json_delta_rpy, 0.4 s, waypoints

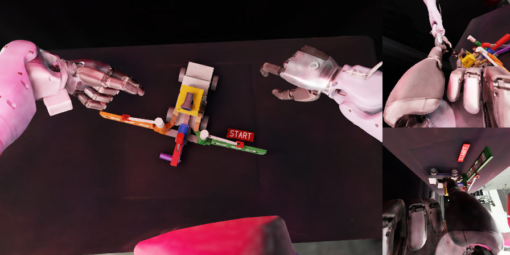R 488 -203 179, 23 33 -92, -84 -42 -36, 37, tips -54 -65 200, -50 -111 201, -28 -75 101, -8 -76 93, 11 -84 84. L 474 120 251, -55 -84 -3, 23 -11 -97, 47, tips -52 67 197, -51 125 197, -28 79 97, -7 80 91, 12 87 82. Camera 240 24 946, 20 -2 -98, -11 -99 0

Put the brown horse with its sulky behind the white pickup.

{"right": {"position": {"x": 6.9, "y": -76.3, "z": -32.3}, "rotation": {"roll": -0.2, "pitch": 7.7, "yaw": -25.2}, "grip": 0.41, "index": {"index_x": 0.1, "index_y": 0.2, "index_z": 0.0}}, "left": {"position": {"x": 0.0, "y": -0.1, "z": 0.0}, "grip": 0.50, "thumb": {"thumb_x": 0.1, "thumb_y": 0.3, "thumb_z": 0.0}, "index": {"index_x": 0.2, "index_y": -0.6, "index_z": -0.1}, "middle": {"middle_x": -0.1, "middle_y": 0.2, "middle_z": -0.2}, "ring": {"ring_x": 0.0, "ring_y": -0.1, "ring_z": 0.1}}}
